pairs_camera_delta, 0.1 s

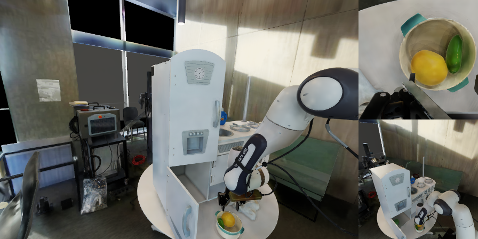R 258 456 758, -4 95 30, -99 0 -12, 74. Camera 747, 3 -97 -24

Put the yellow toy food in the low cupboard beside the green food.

position x=+1 y=+4 z=+3 rotation rx=-0.1 ry=+2.7 rz=+0.7 grip=-1
